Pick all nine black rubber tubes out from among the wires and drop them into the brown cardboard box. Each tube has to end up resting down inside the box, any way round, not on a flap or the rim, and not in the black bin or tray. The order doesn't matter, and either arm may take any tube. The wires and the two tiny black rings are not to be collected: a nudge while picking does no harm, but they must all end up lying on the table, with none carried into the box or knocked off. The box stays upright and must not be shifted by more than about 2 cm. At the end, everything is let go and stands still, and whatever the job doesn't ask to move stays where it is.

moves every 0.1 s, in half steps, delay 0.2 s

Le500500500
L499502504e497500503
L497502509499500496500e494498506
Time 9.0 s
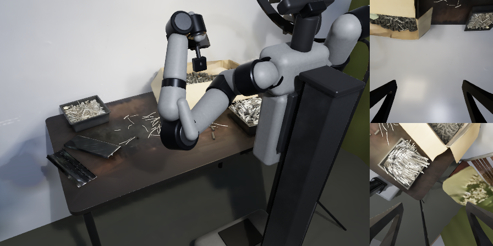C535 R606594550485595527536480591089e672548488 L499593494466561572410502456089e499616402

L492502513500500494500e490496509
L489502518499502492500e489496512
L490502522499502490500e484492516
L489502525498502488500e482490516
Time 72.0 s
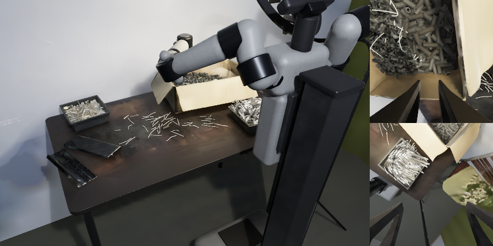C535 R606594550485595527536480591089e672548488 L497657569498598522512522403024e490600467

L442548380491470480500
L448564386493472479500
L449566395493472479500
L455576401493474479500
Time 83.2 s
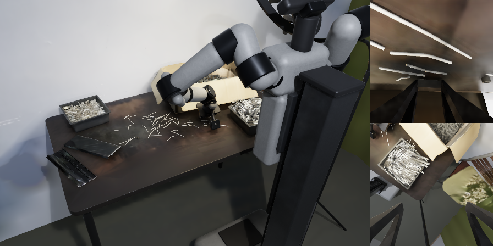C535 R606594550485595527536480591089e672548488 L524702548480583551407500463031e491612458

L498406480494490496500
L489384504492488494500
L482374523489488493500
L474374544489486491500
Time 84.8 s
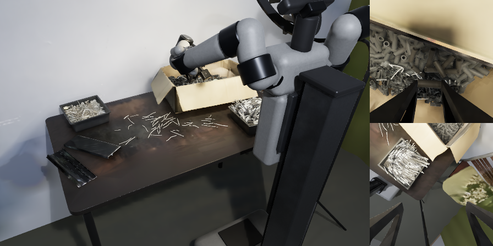C535 R606594550485595527536480591089e672548488 L510671582492597523422508438034e503601486

hold
L501496502
L501496502
L501496502
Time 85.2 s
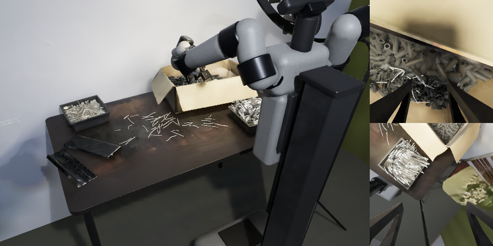C535 R606594550485595527536480591089e672548488 L511672582492597523422509438048e504602487

hold
hold
hold
hold
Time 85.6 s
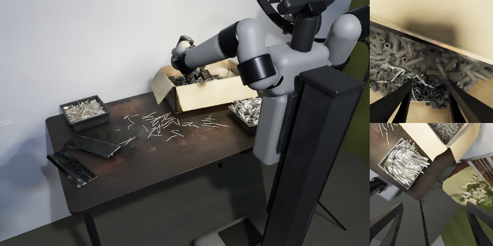C535 R606594550485595527536480591089e672548488 L510672582492597523422509438048e504602487

L498472488497502499500
L496444474
L486426437494504500500
L473432406490502501500
L460452378485500501533
L459462368485500501533
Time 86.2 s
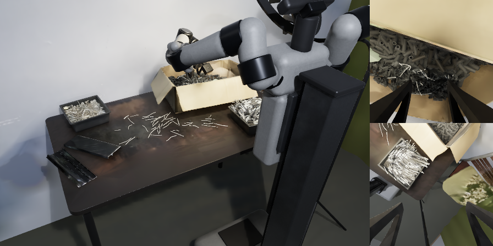C535 R606594550485595527536480591089e672548488 L512660574496598521420509441048e498596480

L464472363485502501519
L466474364485502501500
L465484362485502499500
L469490361485502499500
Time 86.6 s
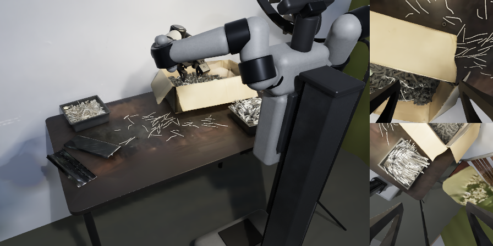C535 R606594550485595527536480591089e672548488 L508653552498599513418506443079e488586463

L474496370489502497500
L480498380491502497500
L482502405493502498500
L486504425493502498500e505484444
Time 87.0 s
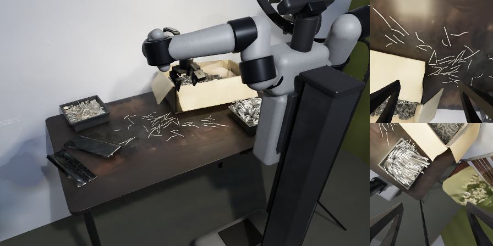C535 R606594550485595527536480591089e672548488 L502650522499600503417501445079e486575442

L493504460
L501504483
L504506492
L504504494
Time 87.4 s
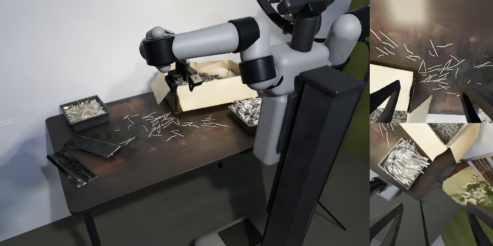C535 R606594550485595527536480591089e672548488 L499649511499600501416499445079e487571432

L505504496
L505504496
L503502497
L501502497
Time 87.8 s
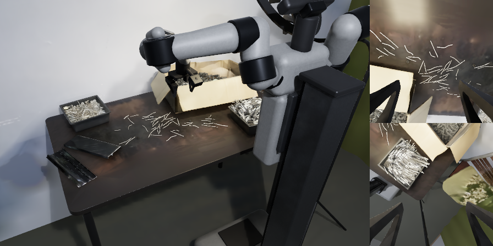C535 R606594550485595527536480591089e672548488 L500649511499600501416500445079e487571432

hold
hold
hold
hold
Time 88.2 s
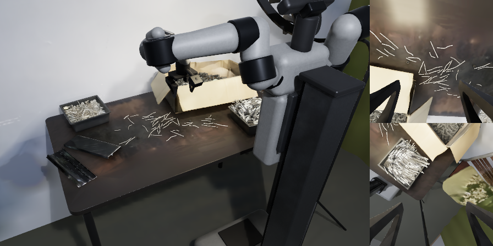C535 R606594550485595527536480591089e672548488 L500650511499600500416500445079e487571432

hold
hold
hold
hold
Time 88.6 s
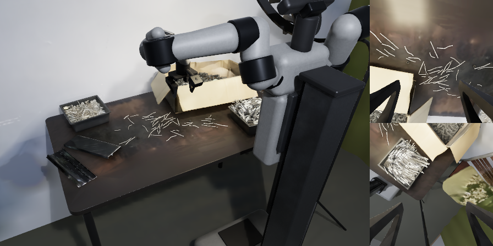C535 R606594550485595527536480591089e672548488 L500650511499600500416500445079e487571432

done
